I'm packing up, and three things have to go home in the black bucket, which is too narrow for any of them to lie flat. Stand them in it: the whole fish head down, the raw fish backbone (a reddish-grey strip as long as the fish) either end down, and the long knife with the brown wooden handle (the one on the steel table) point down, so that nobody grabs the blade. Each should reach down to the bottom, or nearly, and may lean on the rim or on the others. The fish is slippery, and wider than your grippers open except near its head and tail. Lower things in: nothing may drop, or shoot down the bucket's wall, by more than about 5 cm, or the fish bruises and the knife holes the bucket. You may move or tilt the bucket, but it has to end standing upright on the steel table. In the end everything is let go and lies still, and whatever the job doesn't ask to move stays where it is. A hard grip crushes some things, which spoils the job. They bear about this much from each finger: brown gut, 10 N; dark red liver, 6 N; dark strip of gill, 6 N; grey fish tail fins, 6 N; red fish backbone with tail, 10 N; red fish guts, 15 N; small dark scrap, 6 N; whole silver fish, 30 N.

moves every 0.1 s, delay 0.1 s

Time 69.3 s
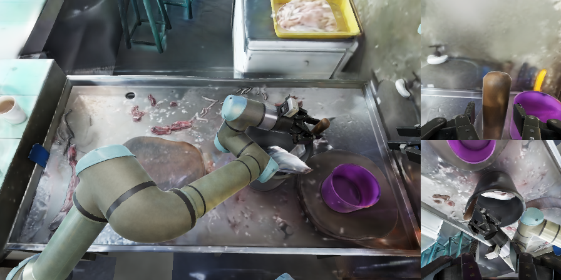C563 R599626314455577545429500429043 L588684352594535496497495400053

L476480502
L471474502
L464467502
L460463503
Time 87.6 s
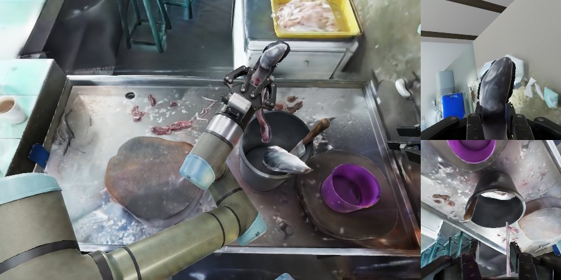C563 R599626314455577545429500429043 L537617360561485578579518441032

L514500495497515504500
L510499496498511503500
L504498498500506502500
L502497498500504501500
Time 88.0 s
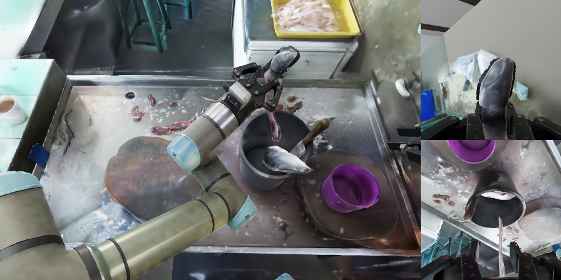C563 R599626314455577545429500429043 L541618359573490567568519429032

L500496499
L499496499
L498497500
L499497499
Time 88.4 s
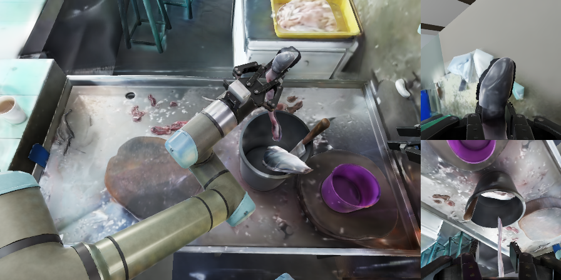C563 R599626314455577545429500429043 L541618358574490566567519428032

hold
hold
hold
hold
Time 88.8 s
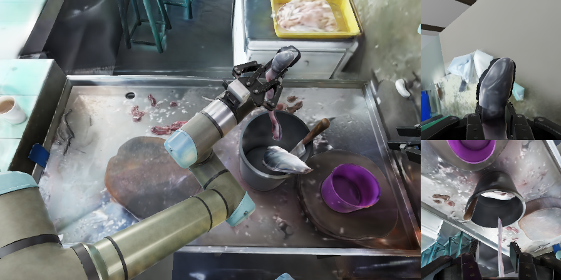C563 R599626314455577545429500429043 L541617358574490566566519428032

hold
L500507500500503500500
L499513501500506500500
L499524502500511500500
L499531502500514501500
L499540502499519501500
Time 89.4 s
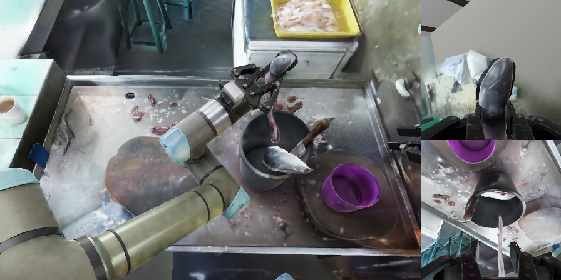C563 R599626314455577545429500429043 L541624358582490557558519421032

L499545502499521501500
L499548503499521501500
L499549502500520501500
L499548502500516500500
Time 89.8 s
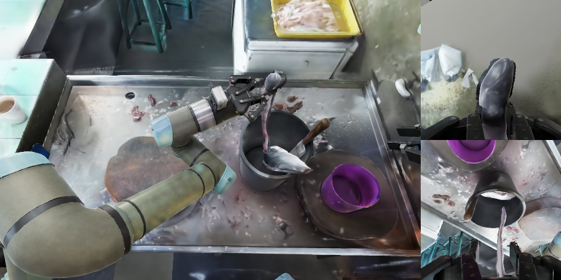C563 R599626314455577545429500429043 L540640359594491534535519408032

L500547501500512500500
L500543501500507500500
L500541501500505500500
L500538501
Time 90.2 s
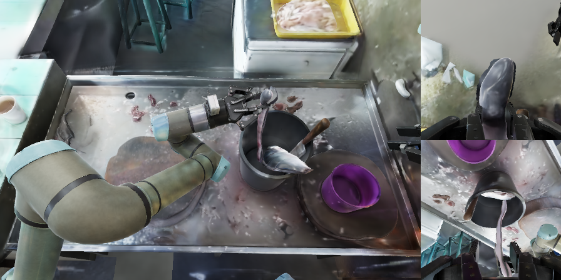C563 R599626314455577545429500429043 L540657359597491522523519405032

L500536501
L500532501
L500531501499501501500
L500529501
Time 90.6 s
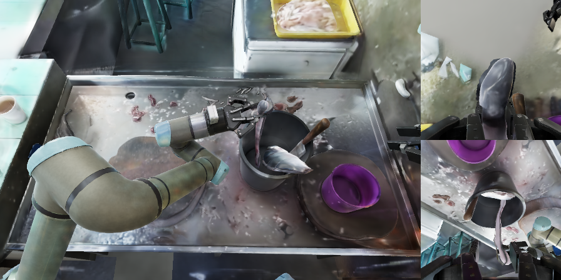C563 R599626314455577545429500429043 L540667359597491521523519404032

L500529501
L500525501
L500523501
L499520500
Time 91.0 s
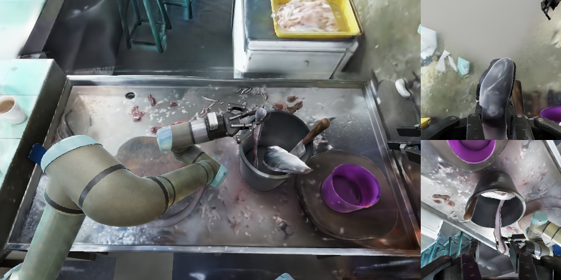C563 R599626314455577545429500429043 L540676359598492520522519404032

L499519500
L493513496501500501500
L487508493502500502500
L482504488503500503500
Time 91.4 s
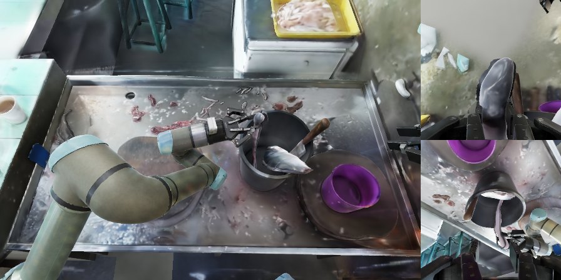C563 R599626314455577545429500429043 L538681357598493520521520404032

L481500487504500503500
L481501484504500503500
L482501484505500503500
L484502483505500503500
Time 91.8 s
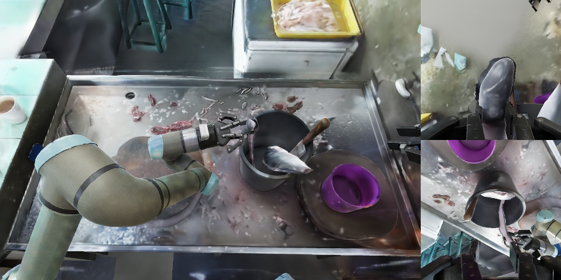C563 R599626314455577545429500429043 L531681351598496520520526406032

L485503484505500503500
L487503486504500502500
L489502488503500502500
L494501494
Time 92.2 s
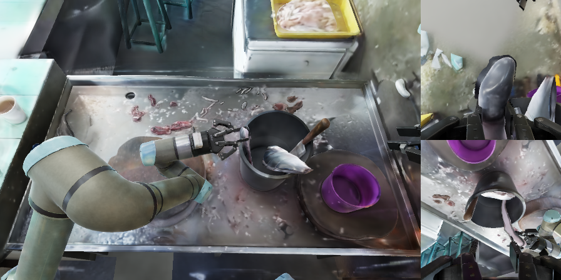C563 R599626314455577545429500429043 L527682346598497520520531407032

L497500497
hold
hold
L500500500500500500526
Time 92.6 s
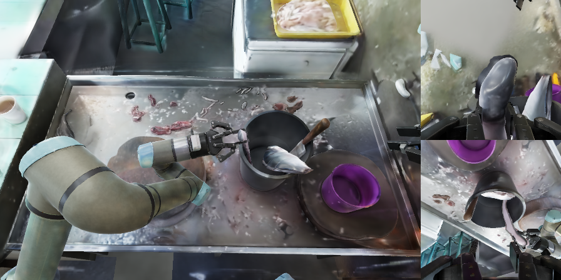C563 R599626314455577545429500429043 L527682346598498520519531407032

L500500500500500500526
L500500500500500500526
L500500500500500500514
L493500499
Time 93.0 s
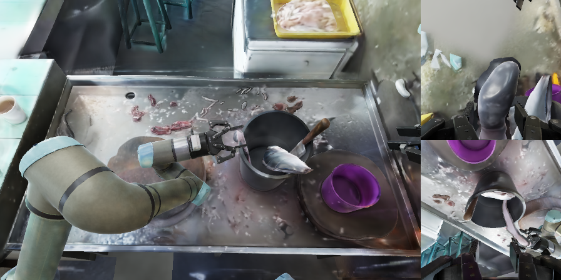C563 R599626314455577545429500429043 L527682346598498520519531407058

L486499498
L477498496
L473497495
L467493492498499501500
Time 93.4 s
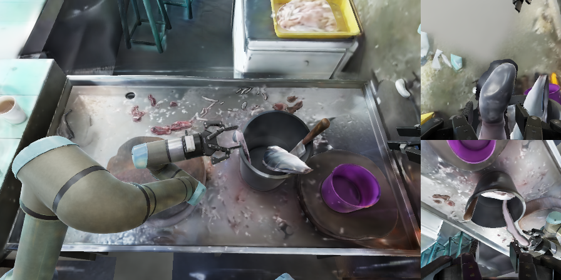C563 R599626314455577545429500429043 L520681344598498520519531407058

L464489490496497502500
L460479486492494504500
L458473484490492505500
L458469483488492506500
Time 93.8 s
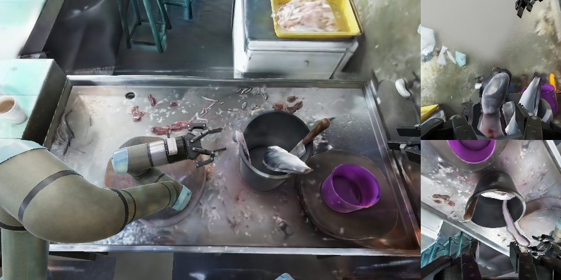C563 R599626314455577545429500429043 L506675339597504526524524406058

L459470483488492506500
L465474485490493505500
L469478487492494504500
L479486491494496503500
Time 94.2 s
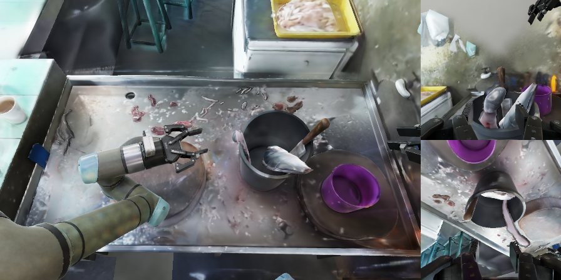C563 R599626314455577545429500429043 L493665333593514533531514406058

L484489494495497503500
L493495497498498501500
L497498499
hold
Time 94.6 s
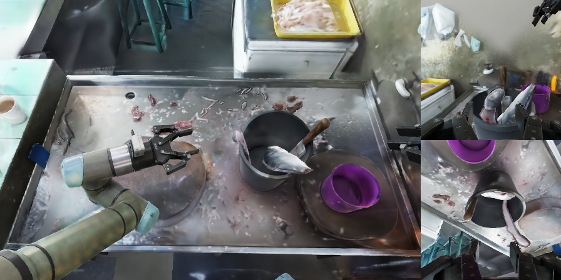C563 R599626314455577545429500429043 L489662331592516535534511406058

L501502501
L500502501
hold
hold
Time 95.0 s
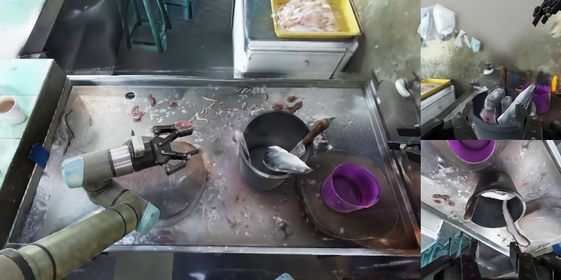C563 R599626314455577545429500429043 L489662331592517535534511406058

hold
hold
hold
hold
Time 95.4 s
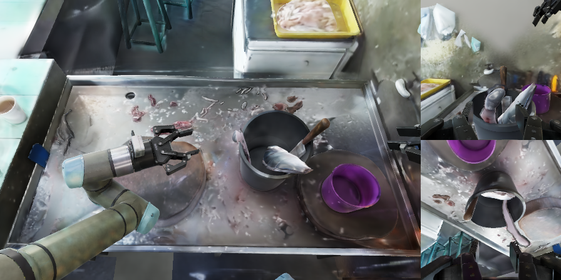C563 R599626314455577545429500429043 L489663331592517535534511406058

hold
hold
hold
hold
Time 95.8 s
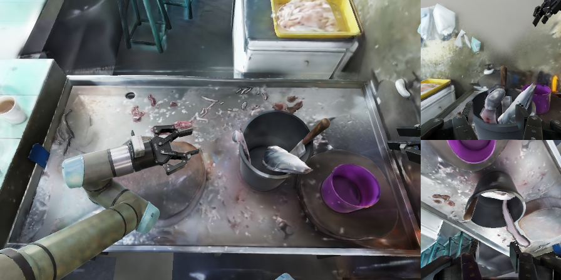C563 R599626314455577545429500429043 L489662331592517535534511406058

hold
hold
hold
hold
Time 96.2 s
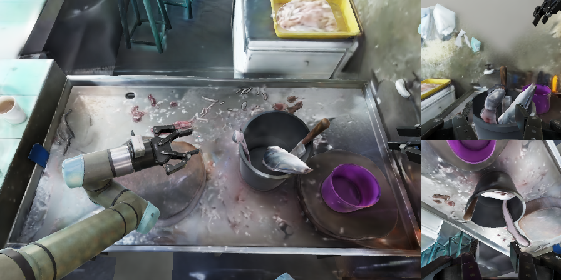C563 R599626314455577545429500429043 L489662331592517535534511406058

done
